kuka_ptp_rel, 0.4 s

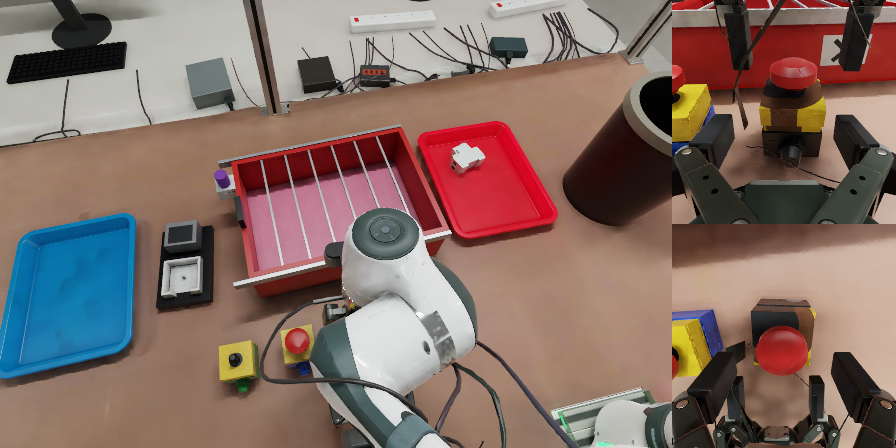R joints -50 -46 103 -128 57 123 23, 293 -90 96, -1 1 -100, -8 -100 -1, 82. L joints -92 47 3 -105 84 107 -151, 248 -76 64, 97 -7 -25, -7 -100 0, 83. Camera 143 -7 790, 47 -10 -88, -22 -98 -1

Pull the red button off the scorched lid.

R: PTP_REL {A1 0.04, A2 0.14, A3 -0.06, A4 0.09, A5 -0.23, A6 -0.03, A7 0.19}
R: GRIP(82.6)
L: PTP_REL {A1 1.28, A2 0.63, A3 0.55, A4 0.79, A5 0.92, A6 1.39, A7 0.36}
